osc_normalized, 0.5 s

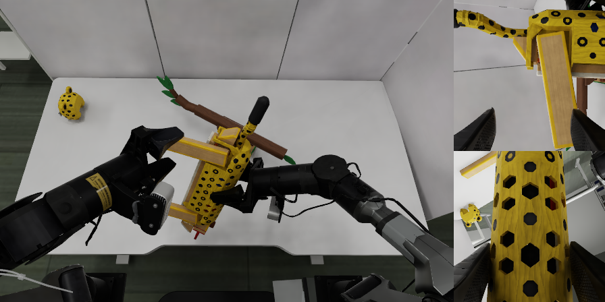R 207 2 260, 4 91 -40, -86 24 44, 62. L 214 86 415, 68 -57 -46, -38 26 -89, 61. Camera 4 -2 856, 43 -1 -90, 2 -100 2

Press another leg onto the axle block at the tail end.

[0.052, -0.011, 0.029, -0.027, -0.291, 0.142, 0.57, -0.007, 0.273, 0.196, -0.334, 0.067, 0.232, -0.25]
